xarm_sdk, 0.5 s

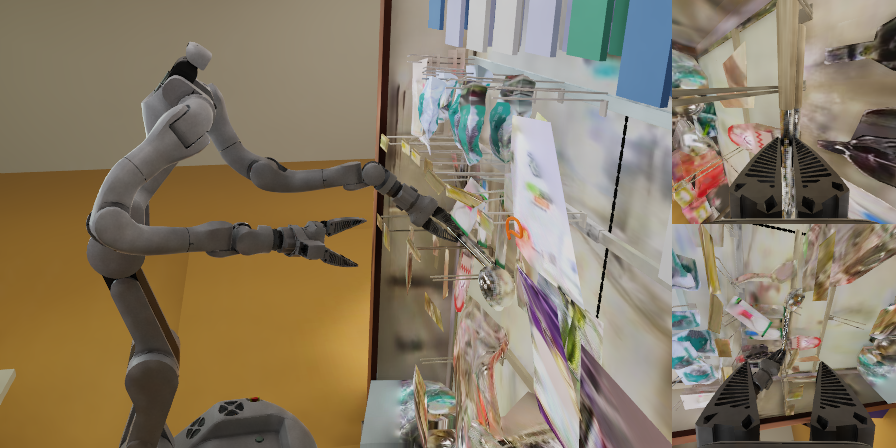R 436 -178 144, 95 24 -19, -18 -7 -98, 119. L 797 -10 73, 77 -23 -59, 60 -3 80, 19. Base. Camera 45 -1823 816, 18 92 -34, 98 -20 0
right.set_servo_cartesian([436.1, -178.2, 143.7, -101.2, -1.1, -75.9])
right.set_gripper_position(844)
left.set_servo_cartesian([797.3, -10.4, 72.9, 126.7, 6.7, 78.2])
left.set_gripper_position(135)
base.move(0.0, 0.0, 0.0)

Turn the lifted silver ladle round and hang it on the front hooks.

right.set_servo_cartesian([436.5, -178.2, 143.9, -101.0, -1.1, -75.9])
left.set_servo_cartesian([792.5, -8.0, 97.1, 115.2, 2.9, 76.5])
left.set_gripper_position(0)
base.move(-0.1, -0.2, 0.0)
